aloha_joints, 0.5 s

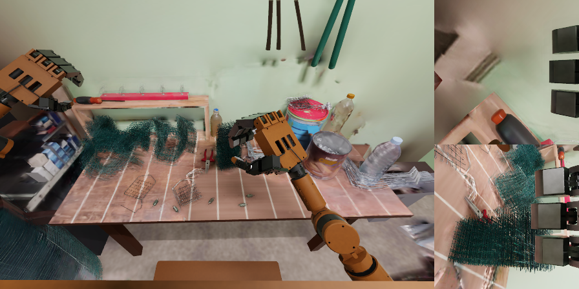R joints 111 -75 -122 -110 -102 8 136, 477 -61 223, 16 54 -82, -98 20 -6, 41, tips -135 -53 130, -141 -101 129, -117 -128 128, -95 -153 115. L joints -126 -44 -96 52 -142 -65 -44, 744 620 291, 53 37 -76, 75 21 62, 69, tips -132 54 133, -162 132 128, -137 160 128, -110 183 116. Torso joints 390. Base. Head 0 43. Camera 84 2 627, 73 0 -68, 0 -100 0
[-2.200, -0.765, -1.669, 0.914, -2.485, -1.126, -0.771, 0.57, -0.132, 0.054, 0.133, -0.162, 0.132, 0.128, -0.137, 0.160, 0.128, -0.110, 0.183, 0.116, 1.936, -1.304, -2.131, -1.928, -1.780, 0.132, 2.379, 0.36, -0.135, -0.053, 0.130, -0.141, -0.101, 0.129, -0.117, -0.128, 0.128, -0.095, -0.153, 0.115, 0.390, 0.000, 0.000, 0.000, 0.000, 0.751]

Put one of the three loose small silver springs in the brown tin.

[-2.200, -0.765, -1.669, 0.914, -2.485, -1.126, -0.771, 0.56, -0.132, 0.054, 0.133, -0.162, 0.132, 0.128, -0.137, 0.160, 0.128, -0.110, 0.183, 0.116, 1.903, -1.199, -2.102, -1.924, -1.904, -0.256, 2.335, 0.35, -0.135, -0.053, 0.131, -0.142, -0.101, 0.129, -0.118, -0.128, 0.128, -0.095, -0.154, 0.115, 0.390, 0.000, 0.000, 0.000, 0.000, 0.750]
